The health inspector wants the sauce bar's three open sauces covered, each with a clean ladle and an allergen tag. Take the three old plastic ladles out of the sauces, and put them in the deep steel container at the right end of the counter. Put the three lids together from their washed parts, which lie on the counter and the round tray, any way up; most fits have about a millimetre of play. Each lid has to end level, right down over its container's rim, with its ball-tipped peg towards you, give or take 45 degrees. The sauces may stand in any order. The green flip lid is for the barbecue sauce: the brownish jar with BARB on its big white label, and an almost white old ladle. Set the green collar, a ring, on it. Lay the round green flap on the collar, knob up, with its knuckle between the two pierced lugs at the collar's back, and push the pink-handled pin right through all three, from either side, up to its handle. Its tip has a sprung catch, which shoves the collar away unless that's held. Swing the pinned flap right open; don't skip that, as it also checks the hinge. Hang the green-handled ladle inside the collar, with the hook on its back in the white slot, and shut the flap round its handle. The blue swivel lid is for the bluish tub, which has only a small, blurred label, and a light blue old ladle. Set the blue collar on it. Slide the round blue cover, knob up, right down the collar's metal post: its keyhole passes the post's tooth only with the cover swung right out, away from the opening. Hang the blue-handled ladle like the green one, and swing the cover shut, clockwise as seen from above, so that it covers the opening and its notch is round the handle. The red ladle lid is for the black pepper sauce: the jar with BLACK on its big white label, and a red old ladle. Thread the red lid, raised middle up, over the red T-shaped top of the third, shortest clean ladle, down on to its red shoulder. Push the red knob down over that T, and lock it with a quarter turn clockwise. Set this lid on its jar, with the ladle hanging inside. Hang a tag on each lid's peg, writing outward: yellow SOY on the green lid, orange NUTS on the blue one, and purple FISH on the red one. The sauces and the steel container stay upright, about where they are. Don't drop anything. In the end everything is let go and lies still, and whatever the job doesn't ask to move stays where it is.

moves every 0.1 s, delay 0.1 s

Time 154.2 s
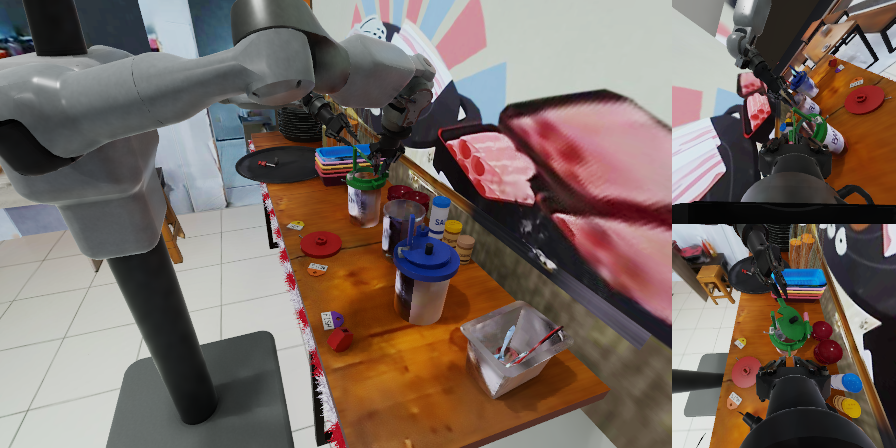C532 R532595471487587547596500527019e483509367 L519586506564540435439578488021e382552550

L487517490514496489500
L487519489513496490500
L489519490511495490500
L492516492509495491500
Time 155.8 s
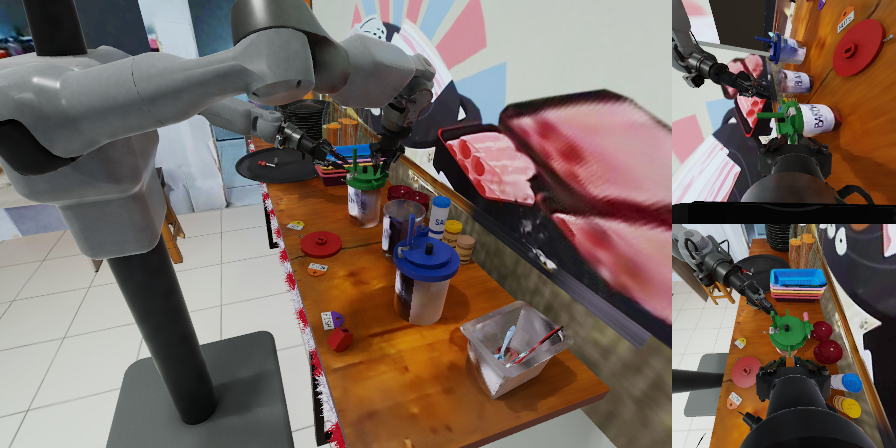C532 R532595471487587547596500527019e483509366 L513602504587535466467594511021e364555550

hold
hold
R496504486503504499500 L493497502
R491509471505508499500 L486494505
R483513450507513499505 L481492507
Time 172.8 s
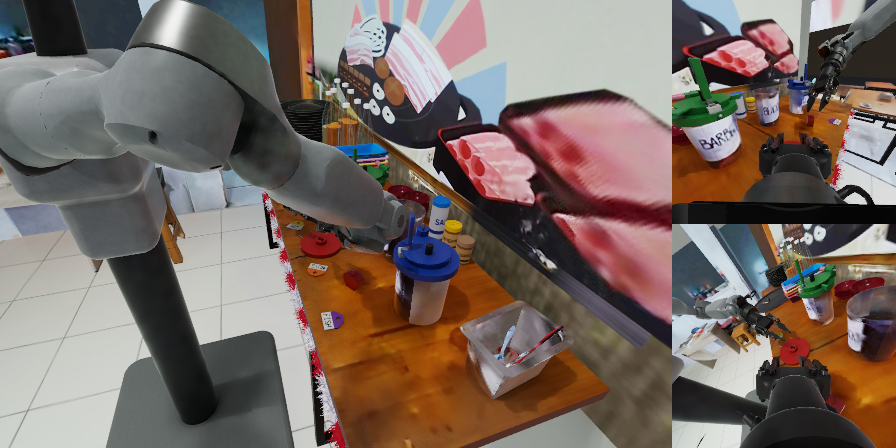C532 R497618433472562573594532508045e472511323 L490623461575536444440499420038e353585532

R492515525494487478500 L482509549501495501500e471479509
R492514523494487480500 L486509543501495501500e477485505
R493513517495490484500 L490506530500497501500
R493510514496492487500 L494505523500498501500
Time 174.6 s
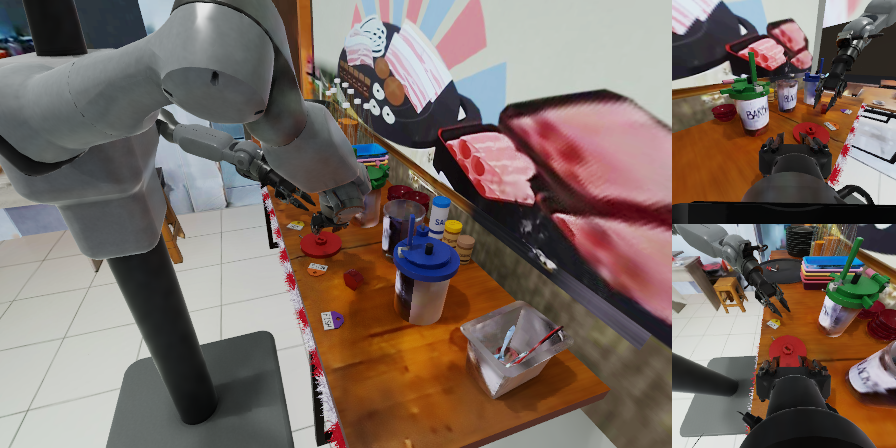C532 R495627445484577562597500526045e478507336 L483627481578537449446498416038e342575537

R490524521
R489527523500501501500
R491523519
R492518514
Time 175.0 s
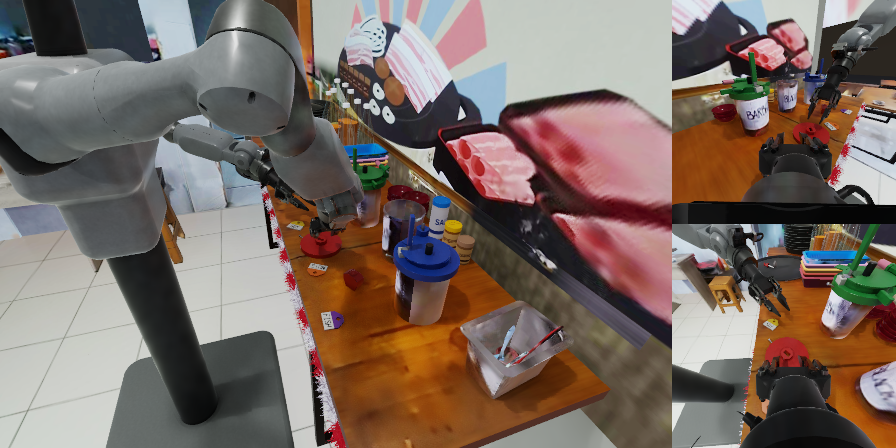C532 R492636453484577562597500525045e481512343 L483627481578537449446498416038e342575537

R496513511
R496511510
R497507506500500500460
R499502502500500500460
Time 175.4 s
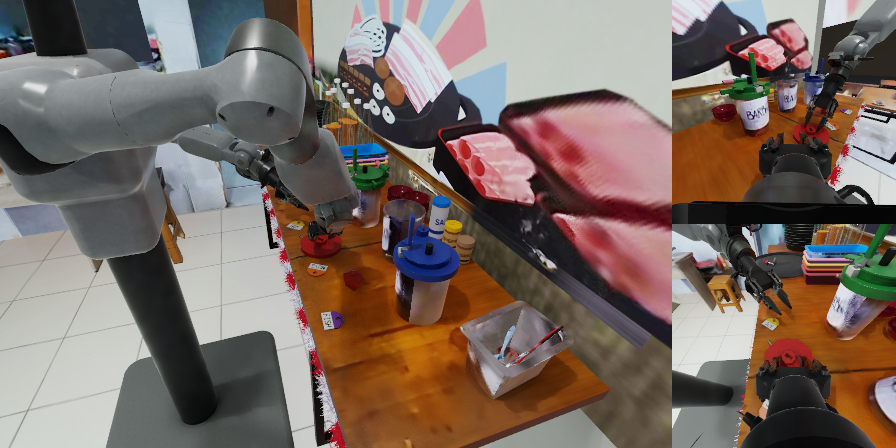C532 R490640457484577562597500525034e483516347 L483627481578537449446498416038e342575537

R500500500500500500466
R500500500500500500469
R500500500500500500469
R500500500500500500469
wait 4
R500489500 L497500508508499500500
R500478500 L494500516515498500500
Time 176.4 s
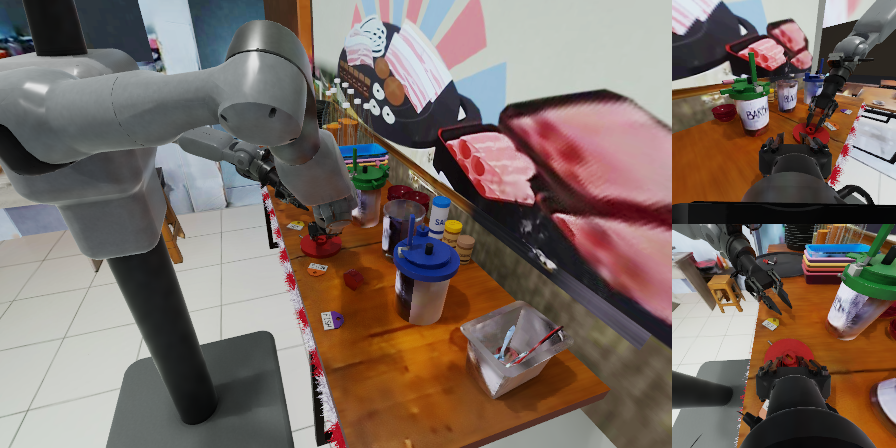C532 R490640457484577562597500525032e482514347 L483627483578540452447502415038e341573538

R501468500 L491499521521497500500
R502465501 L488500525525497500500
R502471501 L487498525526498500500
R502477501 L487498526526498500500
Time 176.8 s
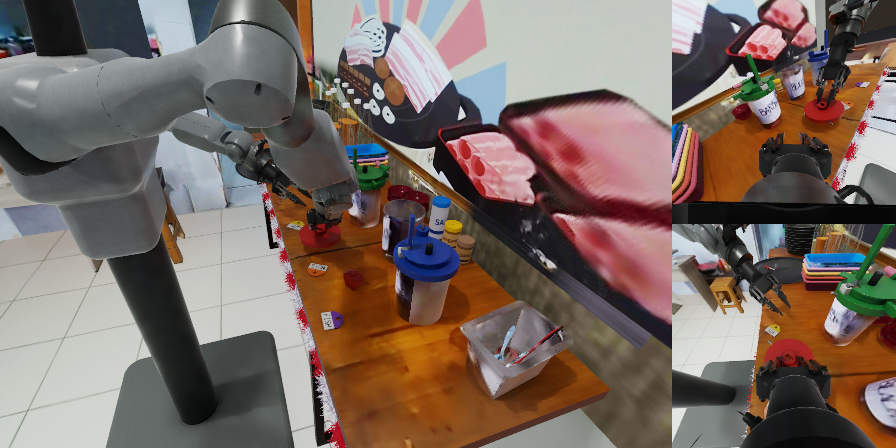C532 R490630456484577562597500525032e481509345 L480627493580552470451528418038e339564542

R501488500 L486499528526503500500
R501494501 L484501530525507501500
R499498500 L484501537524510501500
R499498500 L482502537523514501500
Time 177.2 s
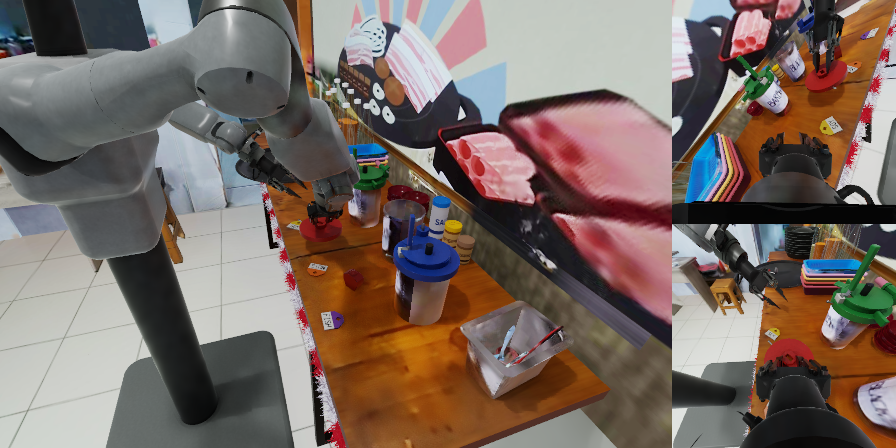C532 R490626457484577562597500525032e480507343 L474626508579560488446559440038e339547547

R500498500 L482503540522516502500
R501498500 L482504541520517503500
R501498500 L483504542518519503495
R501498500 L482505542518521504495
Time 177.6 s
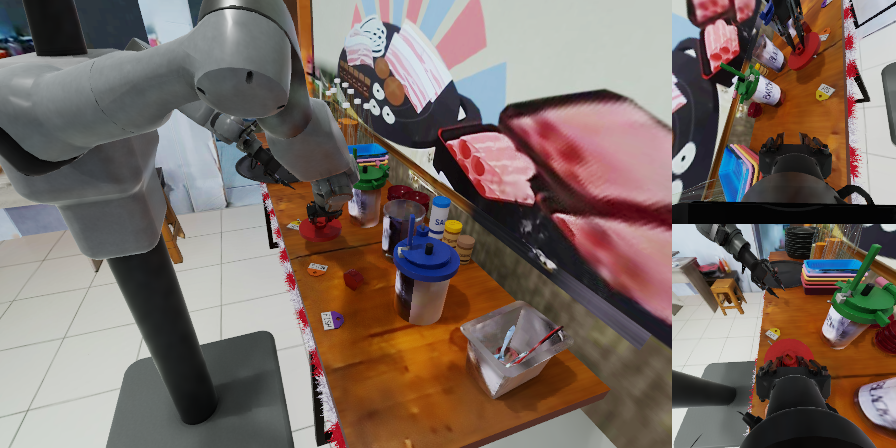C532 R490626457484577562597500525032e480507343 L467625523574565485433571476037e343525551

R501498500 L482505544517521504500e517455499
L483504542516521504500e518462498
L484503543516521505500
L484502542515521505500
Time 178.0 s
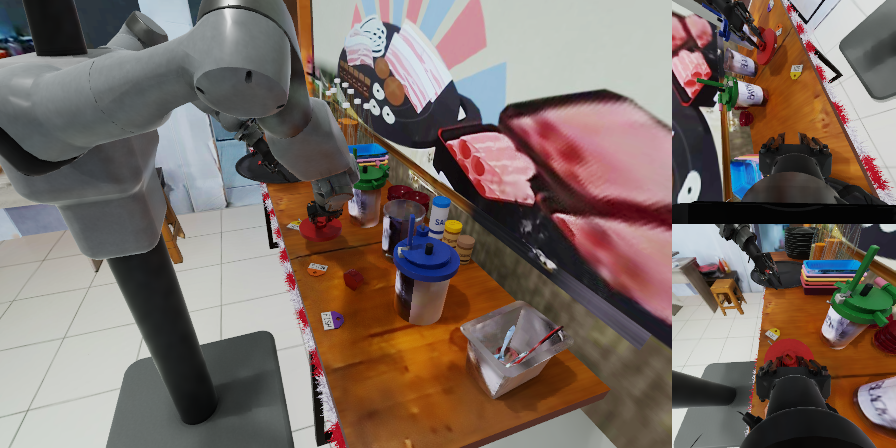C532 R490626456484577562597500525032e480507343 L461626537566572479428569511034e348510550

L486501543515521504500
L486501543515521503500
L486501543515521504500
L485501543515521504500
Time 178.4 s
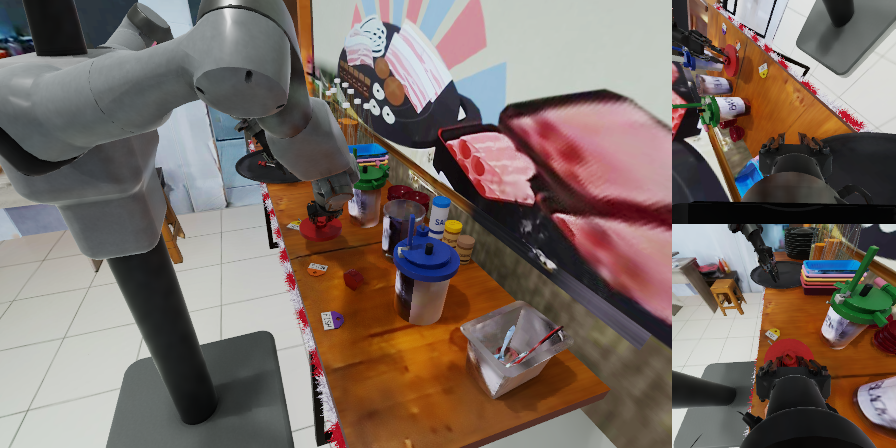C532 R490625457484577562597500525032e480507343 L455626552554581475435558548034e351505550

L486499543514522504495
L484500543514522505495e526485499
L485500545514521506500e537479497
L483502544514522508500
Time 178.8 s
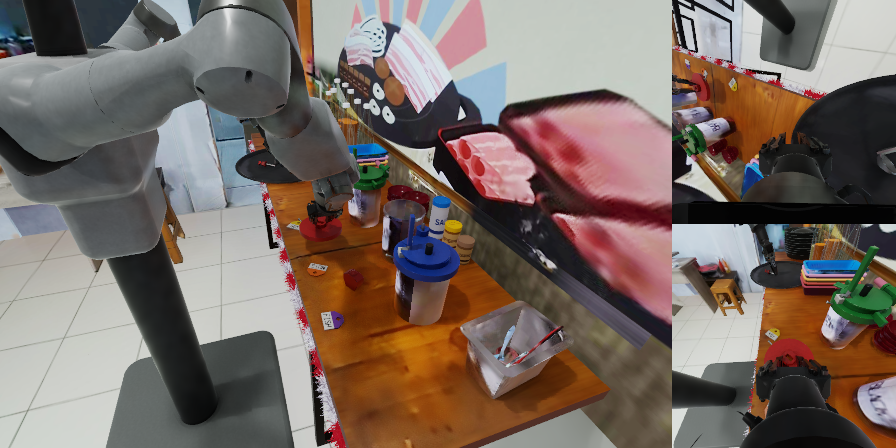C532 R490625457484577562597500525032e480507343 L448626570538589477456540581030e360502550

L482502544513521509500
L483501545512521510500e546488494
L483500546511521512500e556490491
L480501548511520515500
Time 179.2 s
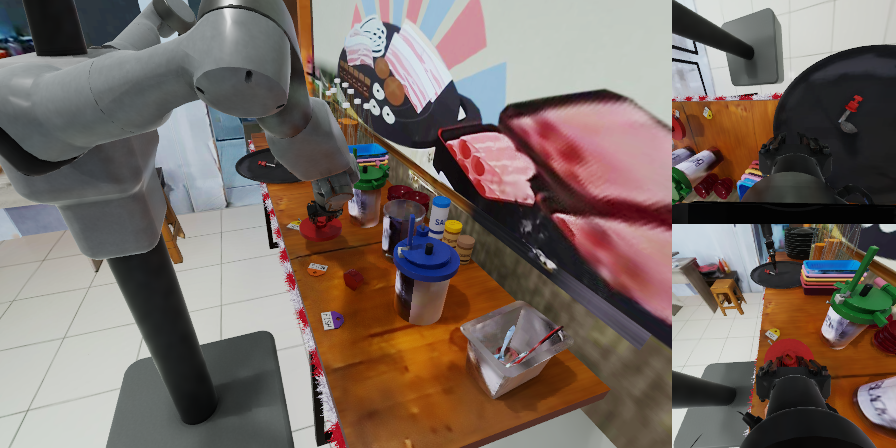C532 R490625457484577562597500525032e480507343 L442626586519597483482521596030e378498547

L479502547510517519500
L481501546508516521500
L486499542507514520495
L485500541507512519495
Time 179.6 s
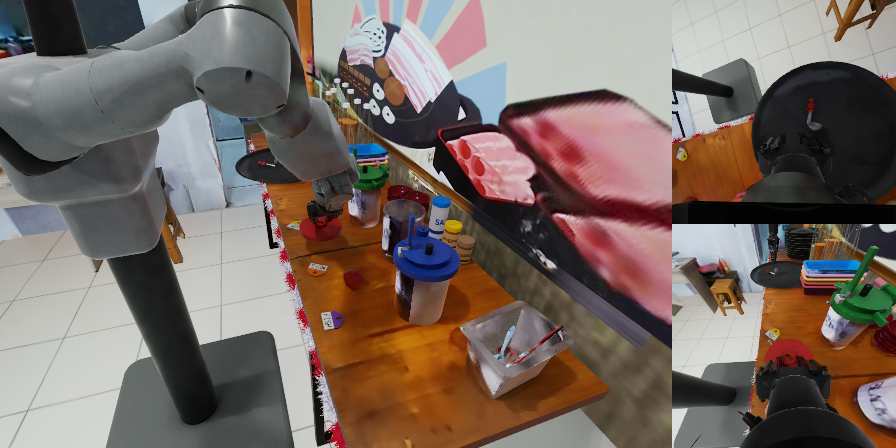C532 R490625457484577562597500525032e480507343 L434626602488599491502509600028e399503544

L489499531505509514500
L491499524504506510500
L494499515503503505500
L498499507
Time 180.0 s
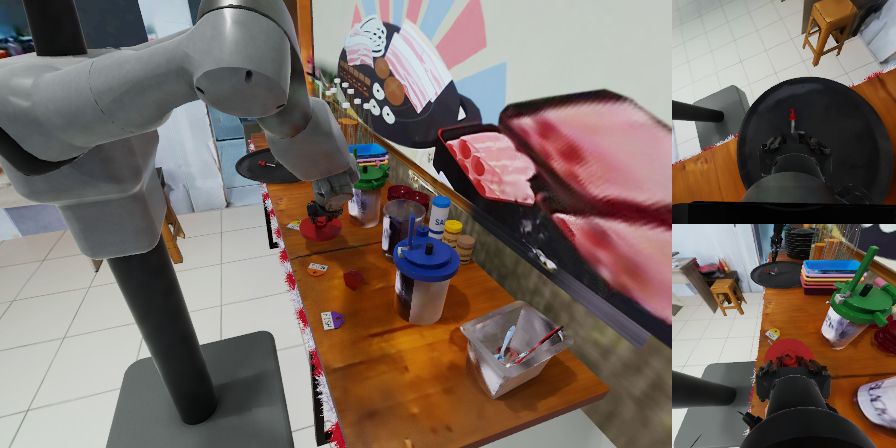C532 R490625457484577562597500525032e480507343 L432626610474596497510506599025e409512542

L498499503
L498499502
L498499502
L497500502
L497500502
L497500502
L493511501
L489522501500500502500
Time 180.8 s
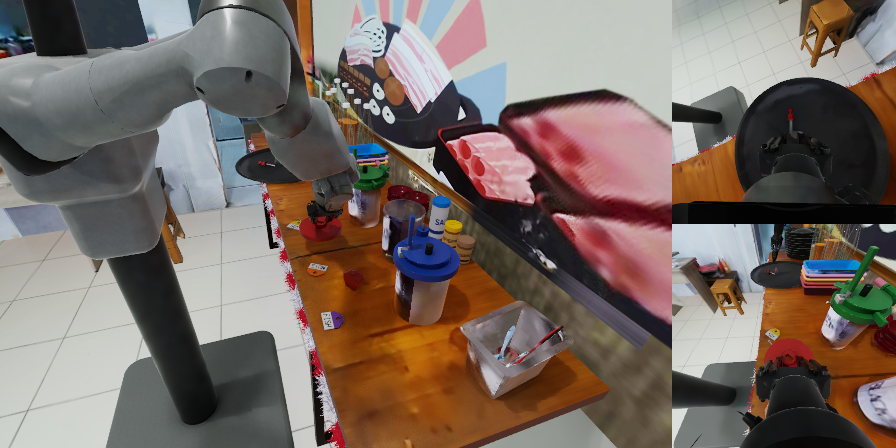C532 R490625457484577562597500525032e480507343 L431627611473596499511504599025e409513542

L487530497
L488531498499500501500
L491525499
L493520500
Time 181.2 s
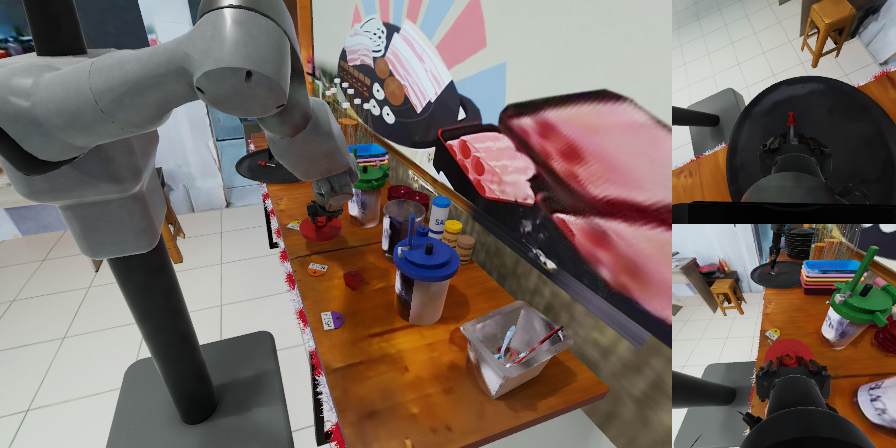C532 R490625457484577562597500525032e480507343 L426639610471596497511506599025e409520543

L496515501
L496513501
L498507501500500500475
L499502501500500500475
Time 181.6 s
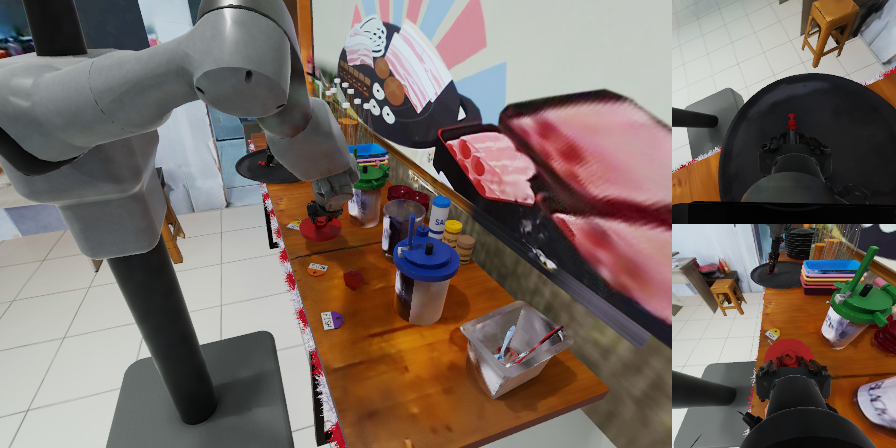C532 R490625457484577562597500525032e480507343 L425644610471596497511506599015e409524543

L500500501500500500486
L500500501500500500492
L500500501500500500492
L501500500500500499492
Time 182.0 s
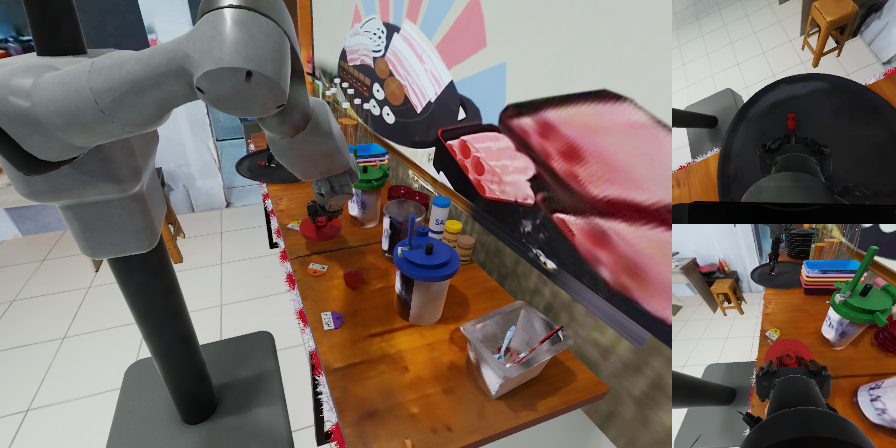C532 R490625457484577562597500525032e480507343 L425644610471596498511506599009e409524543

hold
hold
hold
hold
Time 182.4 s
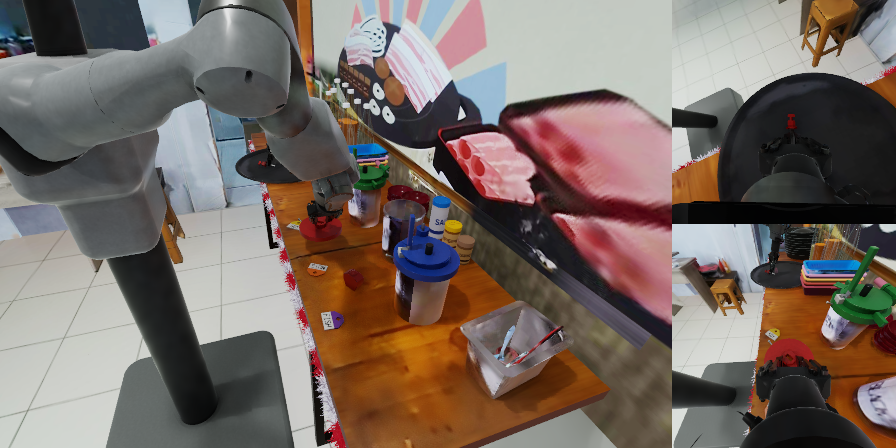C532 R490625457484577562597500525032e480507343 L425644610472596498511506599009e409522543

L500488500
L500476500
L499467498500499500492
L497466493500497499492
L498473479500491494492
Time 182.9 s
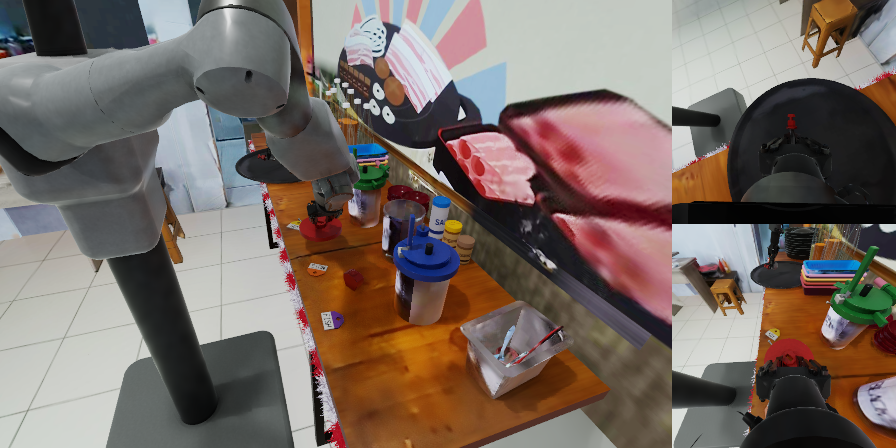C532 R490625457484577562597500525032e480507343 L425634610473596497510506599009e406514543

L497482467499487491492
L494490450496483488492
L495493442497479485492
L497494437495478485492e450458494
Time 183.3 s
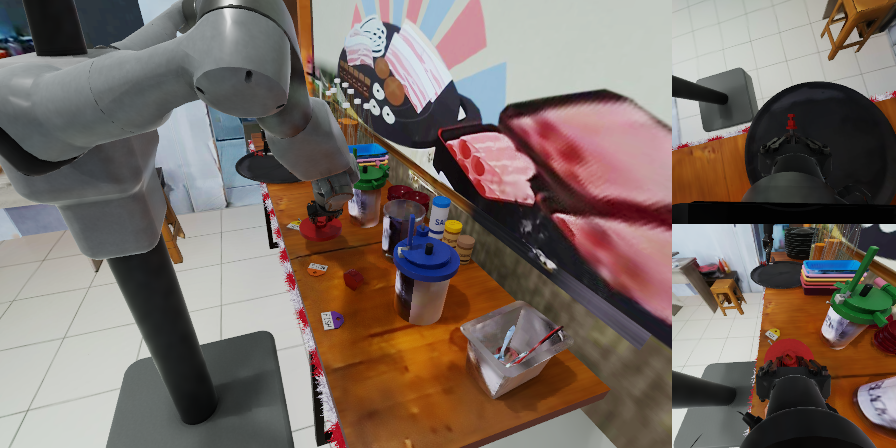C532 R490625457484577562597500525032e480507343 L425626595493600494485505599009e389494543

L499494435494478485492e461464489
L497493443495478488492
L498494442493478488492
L502494443493478488492
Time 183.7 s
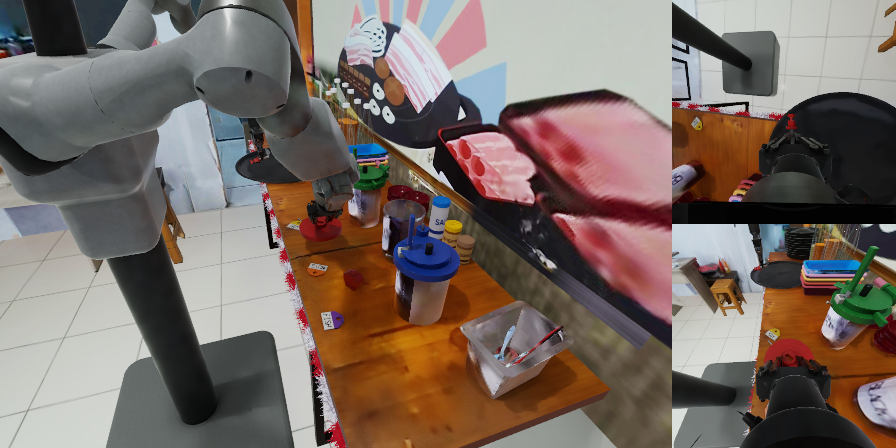C532 R490625457484577562597500525032e480507343 L426623575514598489459516590009e373482541

L503494444492477488492e473482488
L503494443490477489492e478485489
L503494445490478490492
L506493445489479491492
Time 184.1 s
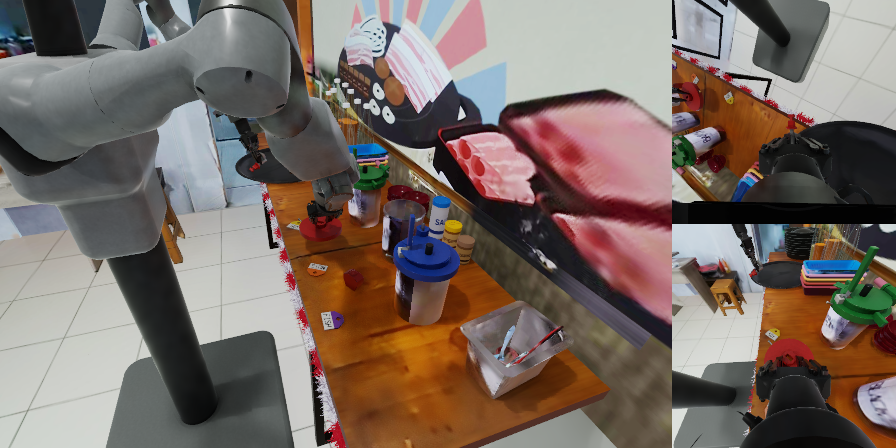C532 R490625457484577562597500525032e480507343 L430620554537592487436535568009e361476537

L506493444487479491492
L508493446486479491492
L508494445484479492492
L509493446482481493492
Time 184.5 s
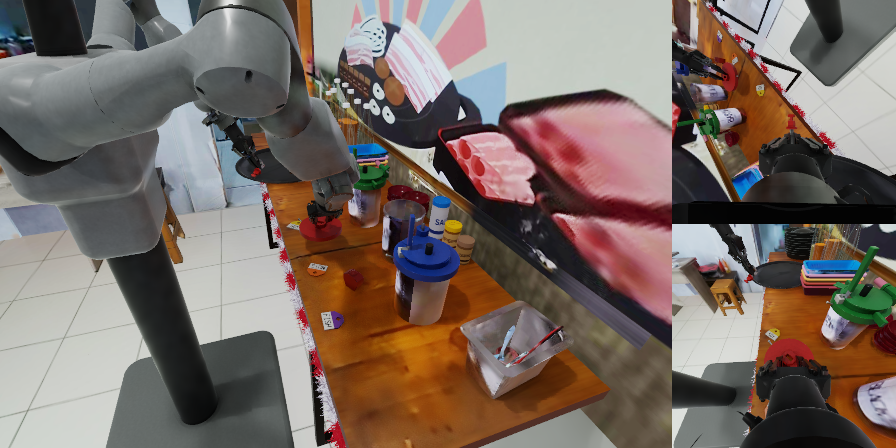C532 R490625457484577562597500525032e480507343 L434617530556582486424557531009e352477536

L510493446481482493492
L512492448480483494492
L513492445478485494492
L515492448477486494492
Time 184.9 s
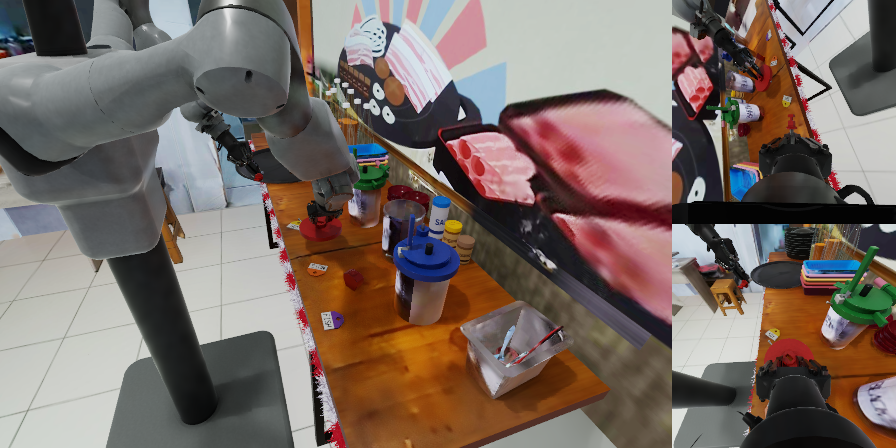C532 R490625457484577562597500525032e480507343 L439614512566572480426567498009e347483539

L514492448476487495492
R499486500500499500490 L516492449475490496492
R499473500500498500490 L516492449474492496492
R501451502500496499490 L519491452474494496492
